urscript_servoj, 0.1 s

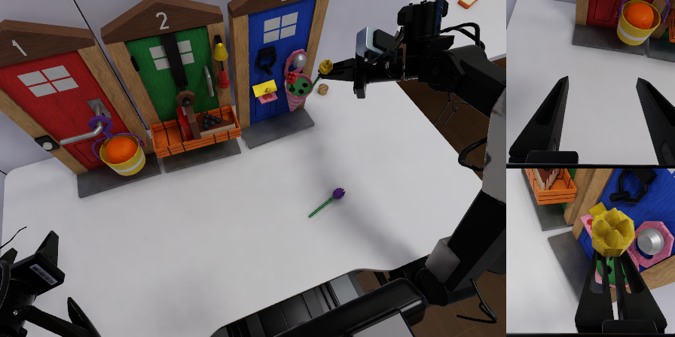R joints -4 111 -95 20 54 -52, 448 -223 261, 53 76 -36, 84 -42 35, 5. L joints 0 66 -64 28 2 -8, 268 340 266, 86 3 -51, 9 -99 11, 58. Camera 66 70 677, 46 -16 -88, -34 -94 0
servoj([-0.0783, 1.9444, -1.6503, 0.3448, 0.9477, -0.8991]) # right
rq_move(240) # right
servoj([0.0038, 1.1481, -1.1213, 0.4925, 0.0329, -0.1312]) # left
rq_move(96) # left

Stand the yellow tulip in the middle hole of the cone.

servoj([-0.0865, 2.0233, -1.6484, 0.2072, 1.0005, -0.8126]) # right
rq_move(255) # right
rq_move(95) # left
